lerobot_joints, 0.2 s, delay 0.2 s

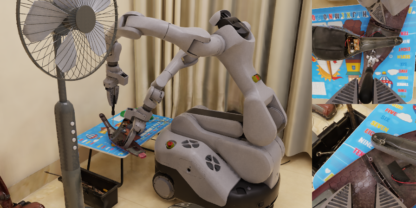R joints 21 10 -115 -71 121 -19 -45, 435 266 22, 37 31 -88, 64 -76 0, 39. L joints -69 41 139 -83 16 -45 -34, 566 221 231, 16 -12 -98, -6 99 -13, 24. Camera -689 1515 875, 56 -76 -34, -81 -59 0
{"right_j1.pos": 20.7, "right_j2.pos": 10.4, "right_j3.pos": -115.4, "right_j4.pos": -70.5, "right_j5.pos": 121.4, "right_j6.pos": -18.6, "right_j7.pos": -45.3, "right_grip.pos": 32, "left_j1.pos": -69.1, "left_j2.pos": 41.1, "left_j3.pos": 139.3, "left_j4.pos": -83.3, "left_j5.pos": 16.5, "left_j6.pos": -45.0, "left_j7.pos": -34.2, "left_grip.pos": 20}

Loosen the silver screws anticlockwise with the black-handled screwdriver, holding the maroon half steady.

{"right_j1.pos": 20.6, "right_j2.pos": 10.4, "right_j3.pos": -115.4, "right_j4.pos": -70.5, "right_j5.pos": 121.6, "right_j6.pos": -18.9, "right_j7.pos": -45.1, "right_grip.pos": 33, "left_j1.pos": -67.7, "left_j2.pos": 42.2, "left_j3.pos": 138.9, "left_j4.pos": -80.2, "left_j5.pos": 19.2, "left_j6.pos": -47.2, "left_j7.pos": -31.7, "left_grip.pos": 0}
